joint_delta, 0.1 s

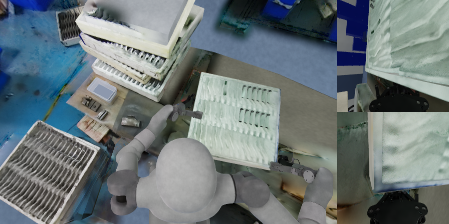R joints -69 44 52 -89 -18 -38 48, 134 -577 65, 39 17 -91, 92 -11 37, 0. L joints -36 6 57 -59 37 -1 -19, 553 -118 72, 57 -66 -49, -58 10 -81, 0. Camera 11 49 1256, 36 1 -93, -3 -100 -2

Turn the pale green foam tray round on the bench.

R482447504465513498490500 L463446513588513461534500
